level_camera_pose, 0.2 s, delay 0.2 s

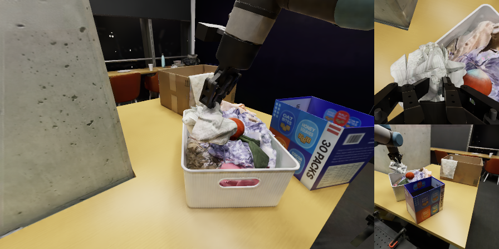R 65 135 362, -26 94 22, 64 0 77, 17. Camera 425, -1 47 88, 100 2 0
R516534341474594522564500577017

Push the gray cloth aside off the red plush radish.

R516541340474594522564500577000
